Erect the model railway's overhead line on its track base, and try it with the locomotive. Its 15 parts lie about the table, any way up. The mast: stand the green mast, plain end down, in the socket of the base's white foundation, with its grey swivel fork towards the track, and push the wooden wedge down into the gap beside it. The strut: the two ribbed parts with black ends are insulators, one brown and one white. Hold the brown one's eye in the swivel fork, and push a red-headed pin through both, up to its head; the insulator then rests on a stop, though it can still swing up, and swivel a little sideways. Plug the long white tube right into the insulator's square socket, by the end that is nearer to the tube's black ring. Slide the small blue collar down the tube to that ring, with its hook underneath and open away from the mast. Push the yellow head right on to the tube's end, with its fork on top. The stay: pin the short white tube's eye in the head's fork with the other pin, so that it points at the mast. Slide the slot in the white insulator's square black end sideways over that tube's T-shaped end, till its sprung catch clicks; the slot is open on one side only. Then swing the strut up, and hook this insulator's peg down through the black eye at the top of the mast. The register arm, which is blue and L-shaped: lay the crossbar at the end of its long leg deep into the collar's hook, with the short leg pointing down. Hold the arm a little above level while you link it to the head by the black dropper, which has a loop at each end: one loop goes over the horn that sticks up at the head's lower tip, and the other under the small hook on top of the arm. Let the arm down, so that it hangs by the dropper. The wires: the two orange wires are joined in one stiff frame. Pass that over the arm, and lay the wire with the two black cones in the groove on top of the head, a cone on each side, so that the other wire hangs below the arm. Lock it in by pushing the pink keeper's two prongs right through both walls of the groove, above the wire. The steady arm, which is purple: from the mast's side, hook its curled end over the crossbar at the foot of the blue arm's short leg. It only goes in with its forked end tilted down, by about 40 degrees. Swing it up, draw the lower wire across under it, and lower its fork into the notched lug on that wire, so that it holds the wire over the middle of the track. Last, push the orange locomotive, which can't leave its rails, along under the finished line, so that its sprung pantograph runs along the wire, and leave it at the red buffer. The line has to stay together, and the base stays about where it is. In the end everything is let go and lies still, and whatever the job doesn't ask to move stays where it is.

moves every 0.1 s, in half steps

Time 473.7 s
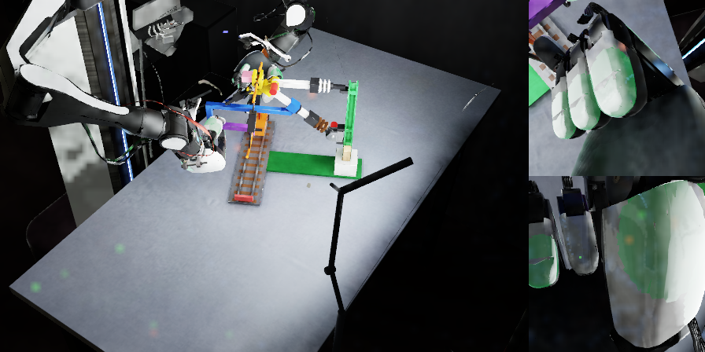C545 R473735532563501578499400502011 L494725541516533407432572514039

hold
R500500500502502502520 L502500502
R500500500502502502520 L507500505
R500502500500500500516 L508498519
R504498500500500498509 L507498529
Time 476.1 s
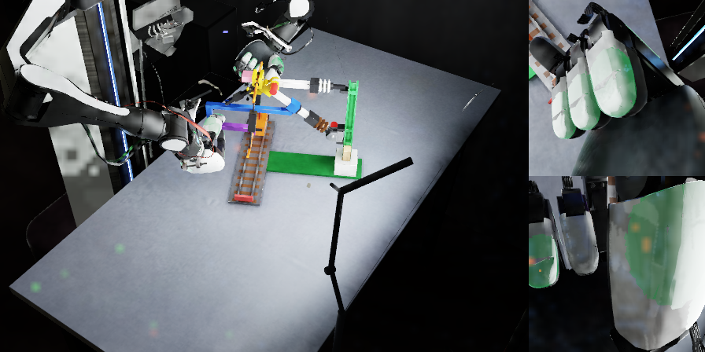C545 R472735532562501578500400501032 L495724551517533407428568511019

R492500445500504500525 L492508523505476532473
R491502433498504500515 L497512526505474532493
R492502428491500491510 L499516528507474531500
R497498430488496479507 L501520528507472531500
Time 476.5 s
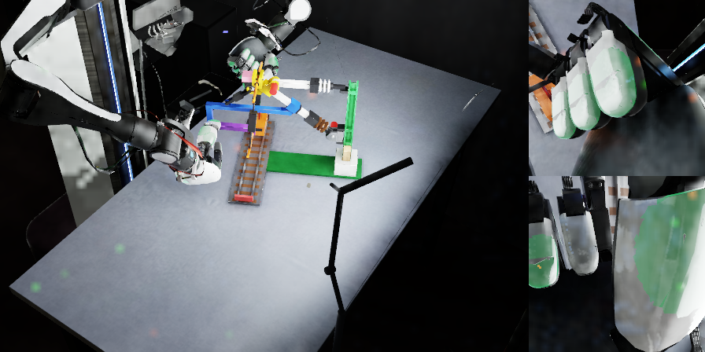C545 R470735522560499580495400503047 L495725556525539412415552499000

R504498445483494472505 L501524532507472529500
R510502459478494468505 L502530534507470531500
R513506468476492468500 L494538539507472531500
R513508472477492470500 L490542539506472534500
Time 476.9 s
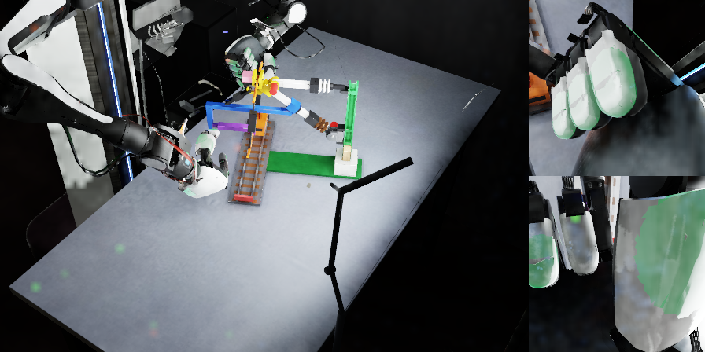C545 R472736514555499583474405516048 L496730562534547419408535483000

R515510472475492473500 L486544538506472534500
R517512470473492473500 L486544536504472534500
R519510470473490473500 L485544532501470532500
R521510472475490473500 L487544528501470530500
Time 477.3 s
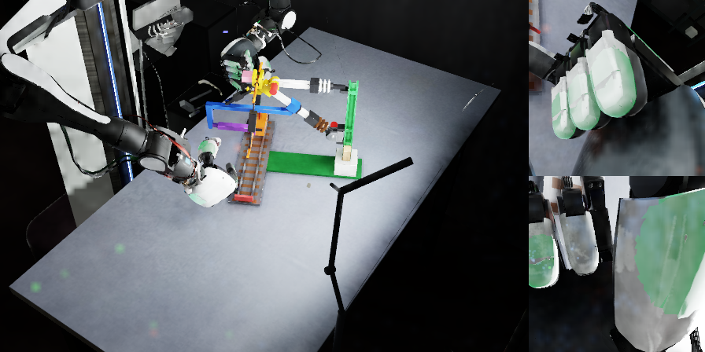C545 R475738509549505587456416530048 L495736569539556427408518465000

R521508474475490473500 L488544521499468530500
R521508474475488473500 L492544519499468528500
R524506479477486472500 L501554508501468526500
R524506483477484472500 L506562495501470524500
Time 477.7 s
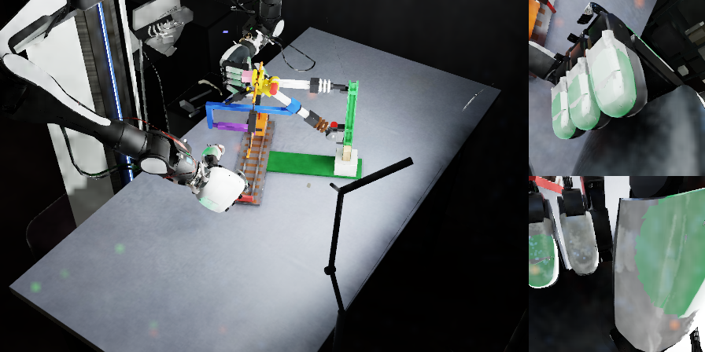C545 R479740504543512590438432538048 L496745571544563436416504446000

R523506489477482472500 L503544492498482514500
R523504493479480474500 L493522495497494506500
R522506498481478474500 L492506497
R520506502481476474500 L498500496
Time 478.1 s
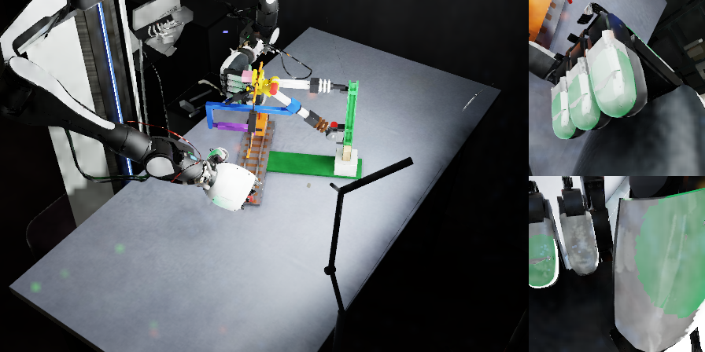C545 R482741503532519593421451537048 L495749571544565438419500442000

R519510506481476476500
R519510508483476476500
R517512512483474476500
R517512512484474478500
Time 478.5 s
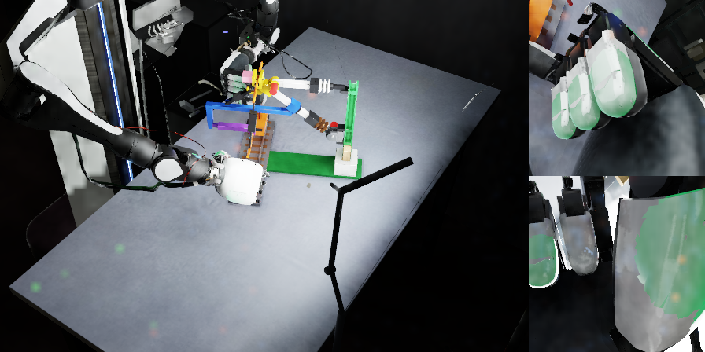C545 R485743504519527594409469528048 L496749571545564438419500442000

R518514516484474478500
R516516516483474476500
R514516519486474477500
R514514517488478481500
